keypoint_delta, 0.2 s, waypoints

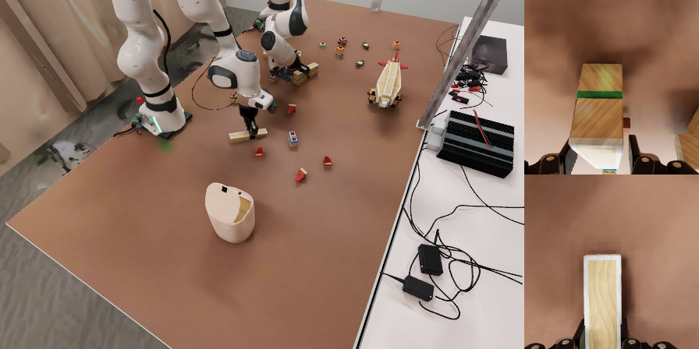R -75 834 879, 0 100 0, 32 0 -95, 32. L 177 798 1283, 50 71 50, -71 1 70, 50. Camera 848, -3 78 62, 100 3 0

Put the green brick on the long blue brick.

R497500501510500469490500530 L500500500504499498497499504
